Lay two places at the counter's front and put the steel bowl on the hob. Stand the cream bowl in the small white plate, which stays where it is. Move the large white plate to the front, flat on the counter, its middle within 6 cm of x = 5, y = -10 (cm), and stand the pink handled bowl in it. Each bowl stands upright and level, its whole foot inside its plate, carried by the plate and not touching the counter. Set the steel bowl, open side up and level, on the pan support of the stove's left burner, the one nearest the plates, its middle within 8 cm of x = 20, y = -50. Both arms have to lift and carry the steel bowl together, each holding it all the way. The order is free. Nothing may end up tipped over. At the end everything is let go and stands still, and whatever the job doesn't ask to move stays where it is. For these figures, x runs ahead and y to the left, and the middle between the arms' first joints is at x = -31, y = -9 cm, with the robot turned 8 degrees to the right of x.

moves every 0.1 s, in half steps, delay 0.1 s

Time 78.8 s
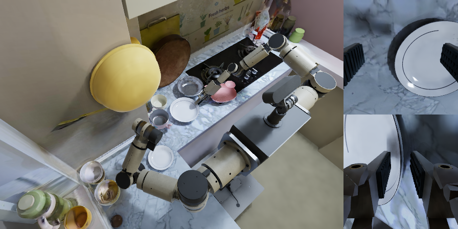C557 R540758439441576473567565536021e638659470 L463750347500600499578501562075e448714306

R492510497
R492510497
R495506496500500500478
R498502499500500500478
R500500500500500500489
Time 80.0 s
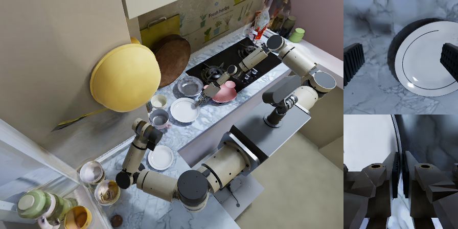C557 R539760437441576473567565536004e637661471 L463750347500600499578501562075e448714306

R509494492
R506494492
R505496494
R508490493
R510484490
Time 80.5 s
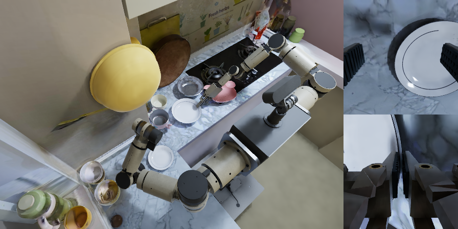C557 R542759435441576473567565536004e639659471 L463750347500600499578501562075e448714306

R509480492
R508478493
R502488497
hold
hold
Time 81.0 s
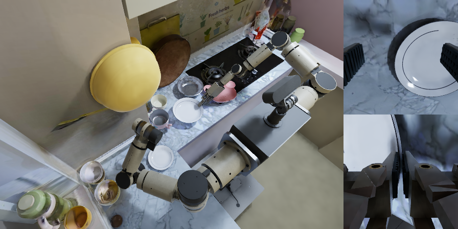C557 R543755433441576473567565536004e641656470 L463750347500600499578501562075e448714306

hold
R512502494
R523502490
R524502489
R523502490
R522500489
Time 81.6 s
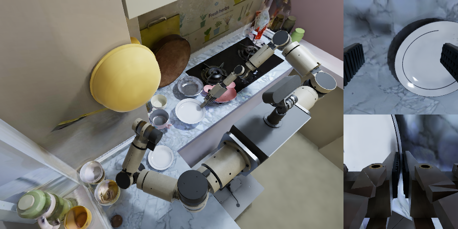C557 R548755431441576473567565536004e643656473 L463750347500600499578501562075e448714306

R523502487
R524502489
R524502489
R524502489
R524502489
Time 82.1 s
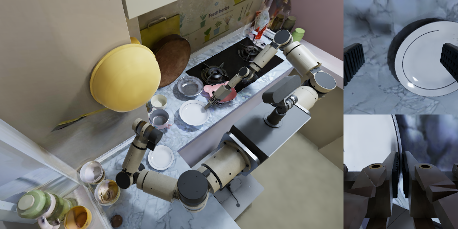C557 R554756428441576473567565536004e648658477 L463750347500600499578501562075e448714306

R520508491
R517514491
R512514494
R505512497
R504510498
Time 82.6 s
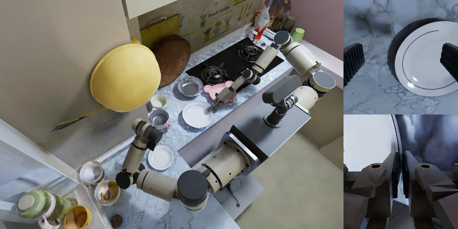C557 R559759426441576473567565536004e650662480 L463750347500600499578501562075e448714306

R504508498
R502506497
R501506498
R500502500500500500517
R500500500500500500517
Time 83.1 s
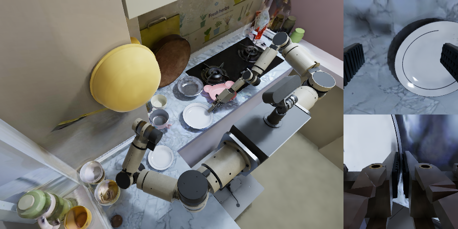C557 R560761426441576473567565536005e650665481 L463750347500600499578501562075e448714306

R500500500500500500513
hold
hold
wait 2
R506492502
R513484506
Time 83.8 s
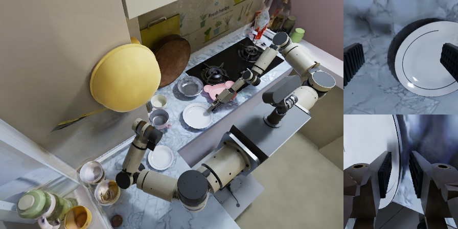C557 R560760426441576473567565535019e650664481 L463750347500600499578501562075e448714306

R512482507
R512482507
R511482506500500500540
R508480503500500500540
R505478504500500500540
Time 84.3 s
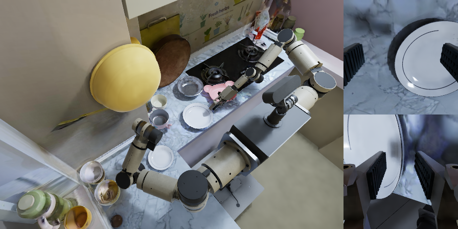C557 R563755427441576473567565535041e654659481 L463750347500600499578501562075e448714306

R503476502500500500525
R502476501500500500512
R502478501
R502478501
R502476501
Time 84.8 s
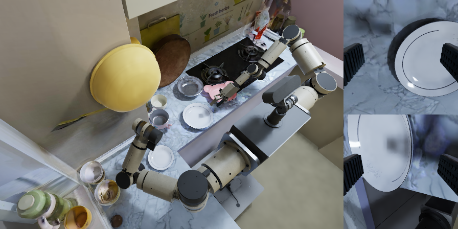C557 R564749428441576472567565535074e657652478 L463750347500600499578501562075e448714306

R500486503
hold
hold
hold
R486500530505508504500e503506505
R458498610517522511500e511520519
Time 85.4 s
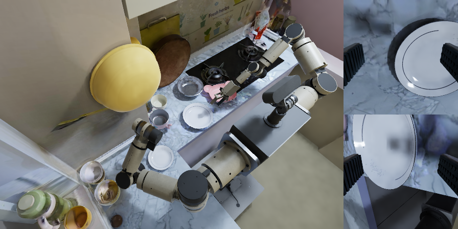C557 R563746429440576474567565535074e658649477 L463750347500600499578501562075e448714306

R443494693530538517500e522532530
R458490732536546516500e527538534
R484488715532542511500e528536530
R502492642521530506500e518524519
R503498551506512502500e508508506
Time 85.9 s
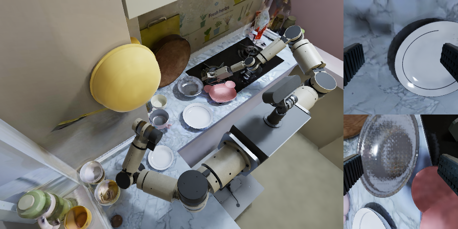C557 R554744481430569518571564529074e663657483 L463750347500600499578501562075e448714306

R499500507
hold
hold
hold
L507500511503506500500e500500503
L525498543514520498500e503498510
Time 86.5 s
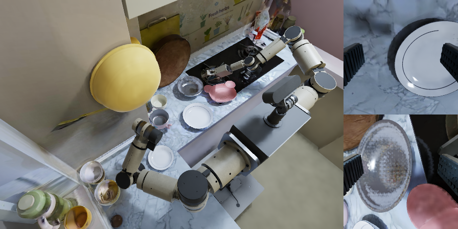C557 R554744485430568522571564528074e664658484 L463750348500600500579500561075e448714306

L547492579528538497500e503496515
L569484599535552497500e505494522
L584476606538560500500e507492526
L591468601540560501500e507492526
L589466584539554503500e507494523
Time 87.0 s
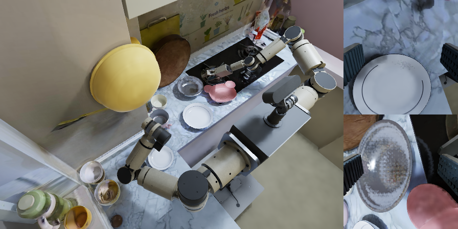C557 R554744485430568522571564528074e664658484 L481745372509595529597486518075e449713311

L574470561530544504500e506496518
L545480533517526504500e503496512
L516492512507510501500e502498504
hold
hold
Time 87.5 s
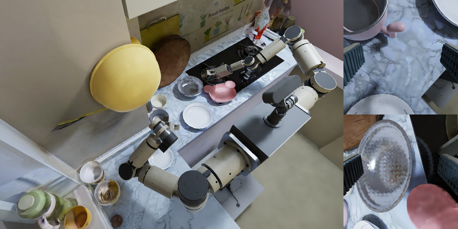C557 R554744485430568522571564528074e664658484 L494740384517588544598487487075e450712314

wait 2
L502500504e500496503
L509498517503506502500e501492508
L518496535508516506500e503488512
L524496553513522510500e503482518
L529496566516526512500e504478521
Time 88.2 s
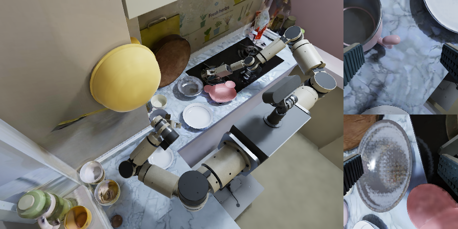C557 R554744484430568522571564528074e664658484 L497739390518587546597491478075e450710317

L533496575519532515500e507474523
L535496584522536520500e507472526
L536498590524538524500e511468532
L533500593527542527500e512466530
L533500593529544534500e513464528
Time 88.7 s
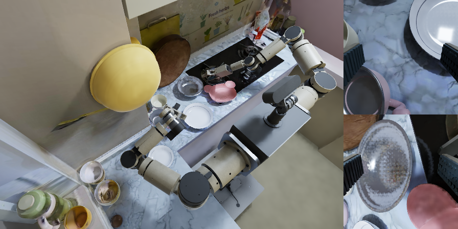C557 R554744484430568522571564528074e664658484 L507738413521579558583517447075e453702324

L531502589530544537500e518462532
L529504585530546539500e518464529
L524506578530546542500e519464528
L522506569528546542500e517466527
L519508559526542541500e518468525
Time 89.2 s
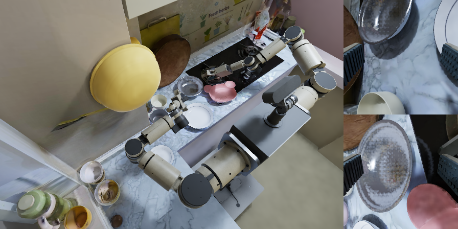C557 R554744484430568522571564528074e664658484 L516739437523568570538560430075e457692332

L518510551524540540500e518470522
L514510540521538537500e516474518
L512510530518532532500e514478514
L508508522514526527500e513484513
L506506515511518519500e508488509
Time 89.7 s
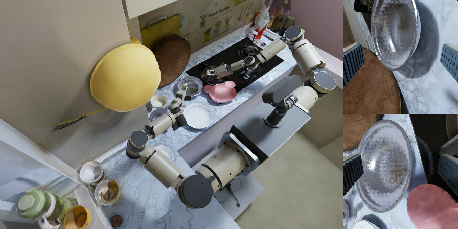C557 R554744484430568522571564528074e664658484 L521741449527561575489579440075e462685337

L502504507505510509500e506492505
Le502498501
hold
hold
hold
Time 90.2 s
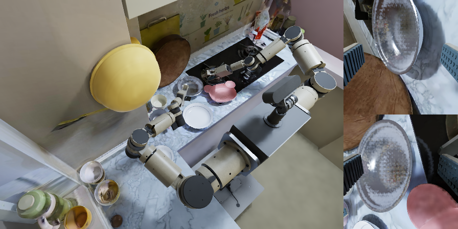C557 R554744484430568522571564528074e664658484 L521742450528560575480580444075e463684338

hold
R498510499500500500460 L499512502500500500460
R497522498500500500460 L500522503500500500460
R497526498500500500460 L500526503500500500460
R498524496500500500478 L499526502500500500478
R495524496500500500493 L500524503500500500492
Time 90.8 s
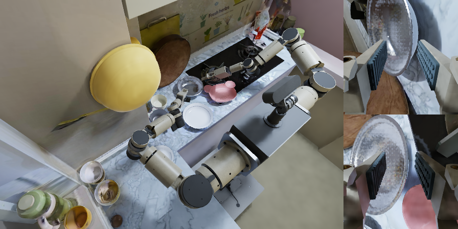C557 R554748484430568522571564528029e663662485 L521746451528560575479580444030e463688339

R493524499 L502524504
R496514499 L502514501
R494510501 L502510507
R490514503 L506512512
R490512503 L505512509
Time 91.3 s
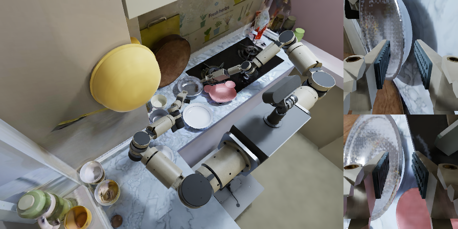C557 R552753484430568522571564528025e661666486 L521751453528559575479580444026e463692340

R492508501 L504510508
R492508501 L504508508
R490510503 L505508509
R490510503 L504508511
R496506502 L502504507
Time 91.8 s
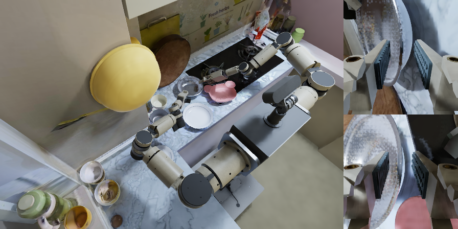C557 R549756485430568522571564528025e658669486 L522753455528559575479580444026e466693342

R500502500498500499474 L502502501500500500474
R500500500498500499474 L501500498500500500474
R499498502500500500486 L500500500500500500486
R500500500500500500493 L500500500500500500495
R500500500500500500493 L500500500500500500495
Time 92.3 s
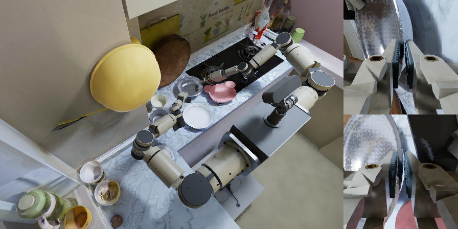C557 R549756485430569521571564528008e658668486 L523754456528559575479580444006e466693342

R500500500499500502493 L500500500500500500495
R500488500 L500488500
R500476500 L500476500
R499472502 L500472500
R499472502 L500472500
R500484500 L500486500
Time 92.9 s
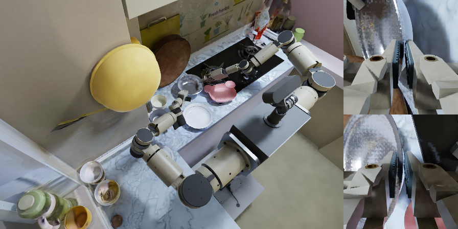C557 R549751485430568521571564528008e659665485 L523749456528559575479580444006e466689342

hold
hold
hold
R503490502 L502490501
R505480504 L505478504
R506476505 L506476505
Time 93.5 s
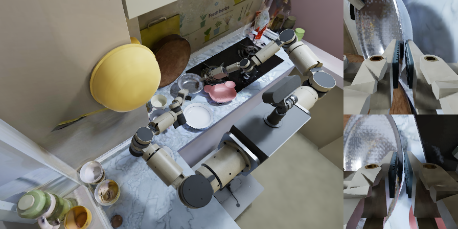C557 R549749485430568521571565528008e660662484 L523746456528560575479580444006e467686343

R508476506 L508476506
R509478507 L509476507
R511478509 L509478507
R513478510 L511480509
R511480512 L513480510
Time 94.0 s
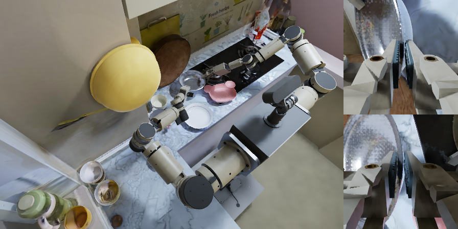C557 R552742486430568520571565528008e663656483 L526740458528559575479580444006e469680344

R513482513 L514482511
R516484512 L514484511
R517488514 L516486512
R519490515 L517490514503500500495
R520494513 L519494515
